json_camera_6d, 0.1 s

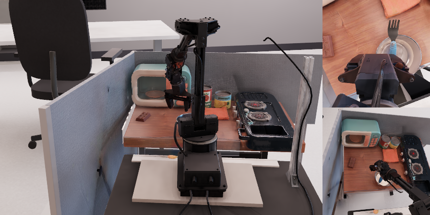R 61 -7 1360, 13 78 61, 89 18 -42, 50. Camera 566, 0 -93 -36
{"arm": {"position": [0.061, -0.007, 1.360], "rotation": [0.439, -0.598, 0.671, 0.889, 0.181, -0.420], "gripper": 0.050}}

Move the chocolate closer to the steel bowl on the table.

{"arm": {"position": [0.020, -0.022, 1.393], "rotation": [0.440, -0.447, 0.779, 0.896, 0.163, -0.413], "gripper": 0.051}}
